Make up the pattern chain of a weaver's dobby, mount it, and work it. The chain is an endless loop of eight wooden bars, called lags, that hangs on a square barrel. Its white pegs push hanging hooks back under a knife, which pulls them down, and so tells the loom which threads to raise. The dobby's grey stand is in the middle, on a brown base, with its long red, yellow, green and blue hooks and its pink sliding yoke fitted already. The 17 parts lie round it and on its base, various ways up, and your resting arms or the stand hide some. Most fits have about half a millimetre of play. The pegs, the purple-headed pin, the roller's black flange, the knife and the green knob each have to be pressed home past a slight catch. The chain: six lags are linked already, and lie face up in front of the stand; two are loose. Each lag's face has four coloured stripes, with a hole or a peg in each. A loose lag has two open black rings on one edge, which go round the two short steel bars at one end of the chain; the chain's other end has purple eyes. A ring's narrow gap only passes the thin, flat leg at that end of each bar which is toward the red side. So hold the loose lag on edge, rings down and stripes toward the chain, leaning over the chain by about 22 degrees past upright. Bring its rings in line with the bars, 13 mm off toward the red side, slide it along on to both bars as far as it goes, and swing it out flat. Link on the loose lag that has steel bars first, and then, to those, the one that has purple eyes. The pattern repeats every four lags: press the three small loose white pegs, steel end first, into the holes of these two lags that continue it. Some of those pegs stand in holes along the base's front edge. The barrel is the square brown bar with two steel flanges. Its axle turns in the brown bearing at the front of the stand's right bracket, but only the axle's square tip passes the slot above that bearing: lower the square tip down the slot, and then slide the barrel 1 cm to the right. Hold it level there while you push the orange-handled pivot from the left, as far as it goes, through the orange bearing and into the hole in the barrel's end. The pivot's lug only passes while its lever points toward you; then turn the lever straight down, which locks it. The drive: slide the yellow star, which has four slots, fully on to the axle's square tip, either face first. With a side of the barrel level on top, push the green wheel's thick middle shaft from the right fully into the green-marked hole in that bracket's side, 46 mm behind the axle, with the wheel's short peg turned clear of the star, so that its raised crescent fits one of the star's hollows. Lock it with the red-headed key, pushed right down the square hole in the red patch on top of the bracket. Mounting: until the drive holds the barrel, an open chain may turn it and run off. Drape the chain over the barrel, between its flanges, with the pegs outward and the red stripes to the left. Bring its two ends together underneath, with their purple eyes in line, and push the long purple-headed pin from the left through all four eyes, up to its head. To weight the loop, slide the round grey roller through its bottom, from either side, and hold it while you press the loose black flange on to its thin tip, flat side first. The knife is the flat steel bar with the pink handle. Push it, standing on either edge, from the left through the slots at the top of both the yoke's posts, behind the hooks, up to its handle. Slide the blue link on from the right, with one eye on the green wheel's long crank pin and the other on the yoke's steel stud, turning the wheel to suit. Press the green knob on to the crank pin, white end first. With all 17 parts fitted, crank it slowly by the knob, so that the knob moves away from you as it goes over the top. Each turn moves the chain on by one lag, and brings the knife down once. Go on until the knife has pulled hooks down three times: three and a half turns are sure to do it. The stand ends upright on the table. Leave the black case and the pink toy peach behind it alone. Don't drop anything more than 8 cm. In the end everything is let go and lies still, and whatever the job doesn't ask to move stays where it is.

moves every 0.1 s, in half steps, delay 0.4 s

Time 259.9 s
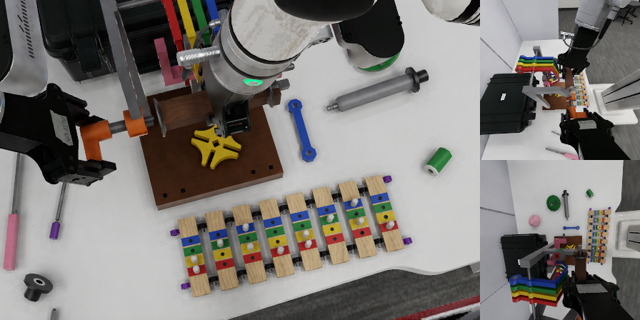C570 R493646322478596516528522406025e564574306 L466645311547588513528499404043e434591252

L510500503
L510500503
L510500503
L510502503
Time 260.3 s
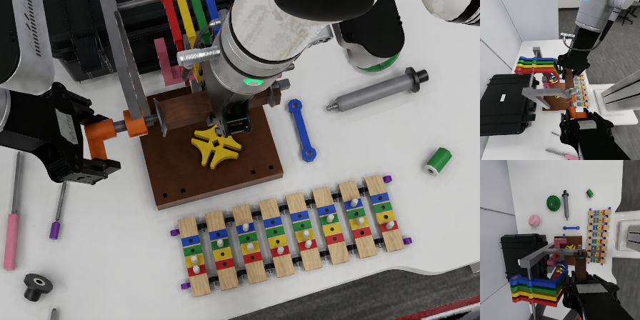C570 R493646322478596516528522406025e564574306 L467645311546588513528499404043e434591252

L512502503
L510500503
L508500502
L508500502
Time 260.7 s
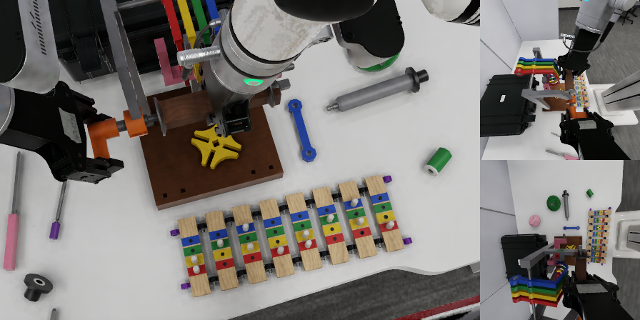C570 R493646322478596516528522406025e564574306 L468645311546588513528499404043e435591252

L510498503
L510498503
L510498503
L508498502
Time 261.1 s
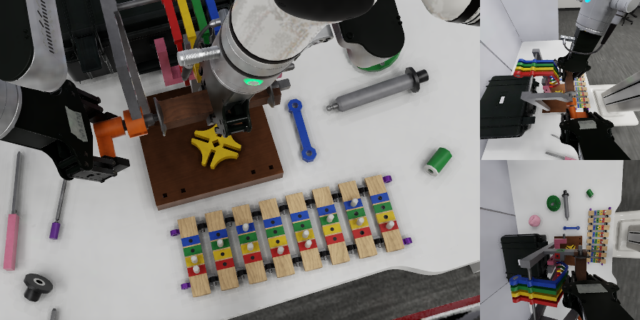C570 R493646322478596516528522406025e564574306 L469646312547588513528499404043e435591252

L508498502
L506498502
L506498502
L506498502
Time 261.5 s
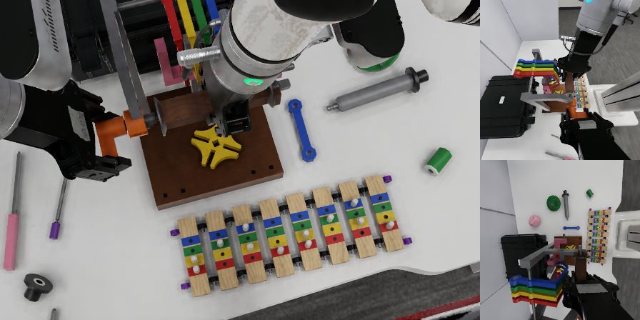C570 R493646322478596516528522406025e564574306 L470646312546588513528499404043e435591252

L506498502
L506498502
L506498502
L504500501506500502490
L500502500510500503490
L498502501521500506490
L498504501529500508490
L497504503533500509490
L497504503533500509490
L499502504533498509490
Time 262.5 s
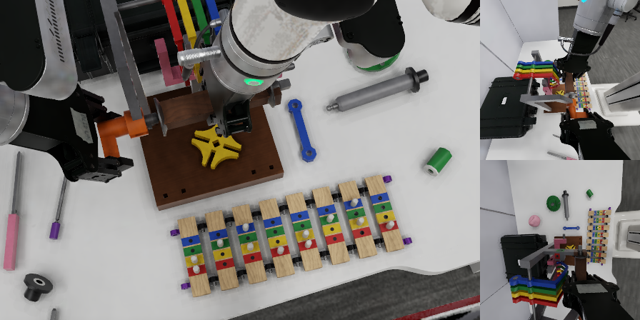C570 R493646322478596516528522406025e564574306 L470646312544588518528505404043e436594249

L499502504533498509490
L497502503533498509490
L497502503533498509490
L497502503531498509490
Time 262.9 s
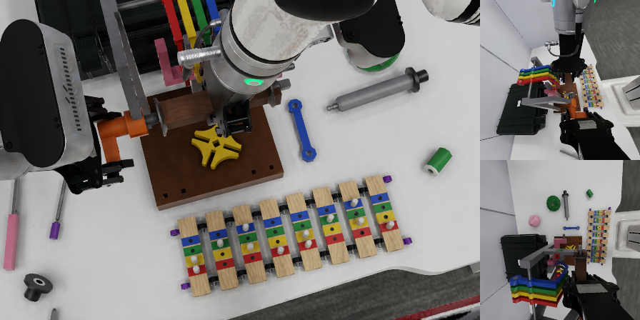C570 R493646322478596516528522406025e564574306 L470646312539584537526528408043e438602237

L499502504531498507490
L499502504533498507490e525506411
L499502504533498507490e519496412
L497502503533500509490
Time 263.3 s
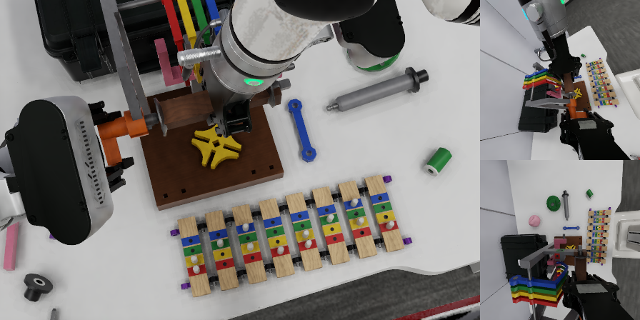C570 R493646322478596516528522406025e564574306 L470647313533576556523551417043e444609221

L497500503531498509490
L499500504531498507490
L499500504531498507490e500478442
L499500504532498505490e474472451
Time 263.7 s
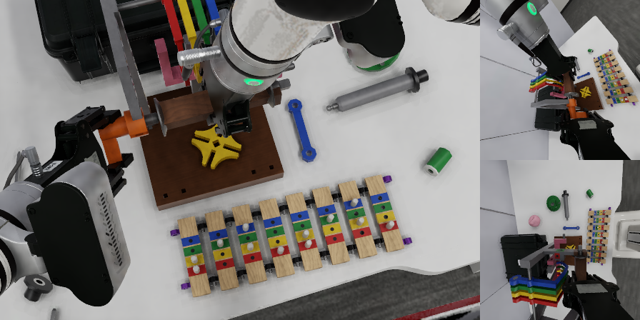C570 R493646322478596516528522406025e564574306 L469647314529563572519570431043e450610205

L499500504531498507490
L501498502527496506490
L500500500518498501490e398458517
L495510503512498501490e369450565
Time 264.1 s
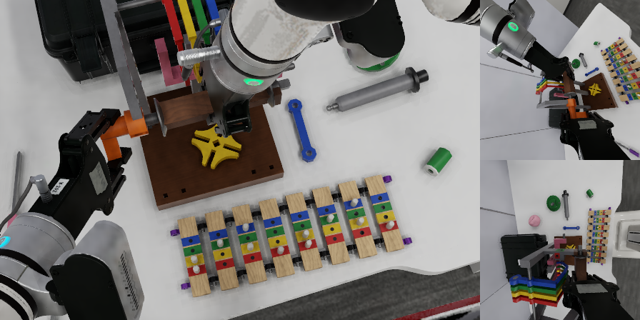C570 R493646322478596516528522406024e564574306 L469647315525547585513585449043e452607193

L501496502520506512490
L502496501523504508490
L499496502530504513490
L501496502534504514490
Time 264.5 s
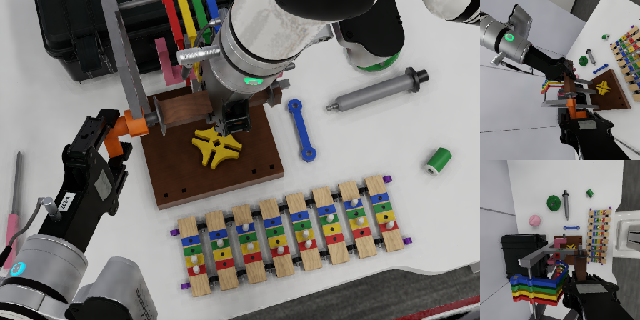C570 R493646323477596516528522406023e564574306 L469647316522533592512593464043e439601192

L501496502534502514490
L501496502528502510490
L502498501523502508490
L502498501513500506490
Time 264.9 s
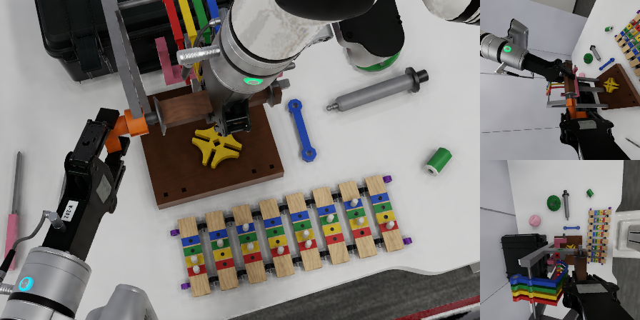C570 R493646323477596516528522406023e564574306 L469647317522517596507598481043e428598203

hold
hold
hold
hold
